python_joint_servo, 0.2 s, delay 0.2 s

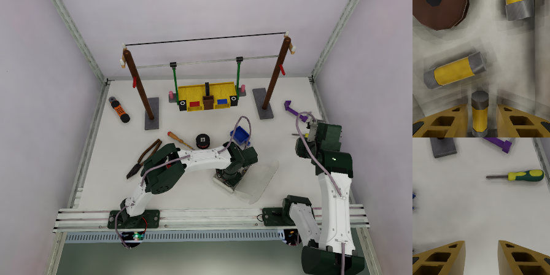R joints -10 45 54 -61 1 1, 210 -348 211, 61 -13 -78, -20 -98 1, 24. L joints -68 124 93 -59 0 -20, 152 -76 18, 1 -1 -100, -74 -67 0, 22. Camera -172 10 950, 50 0 -87, -1 -100 -1
right.servo_j([-0.177, 0.777, 0.951, -1.066, 0.020, 0.014])
right.gripper.move(0.024)
left.servo_j([-1.192, 2.161, 1.626, -1.024, -0.001, -0.357])
left.gripper.move(0.022)

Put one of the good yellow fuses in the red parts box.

right.servo_j([-0.172, 0.778, 0.962, -1.066, 0.013, 0.016])
left.servo_j([-1.192, 2.161, 1.626, -1.024, -0.001, -0.354])
left.gripper.move(0.000)
